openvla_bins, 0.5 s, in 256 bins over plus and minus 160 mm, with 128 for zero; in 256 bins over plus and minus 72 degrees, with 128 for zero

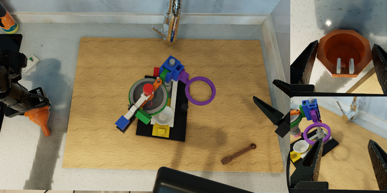R 266 -6 495, -60 -63 49, 79 -57 24, 60. L -330 39 695, -3 29 96, 91 -38 15, 70. Camera 706, 0 -36 -93

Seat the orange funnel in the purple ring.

128 128 128 128 128 128 166 129 122 112 128 128 128 152
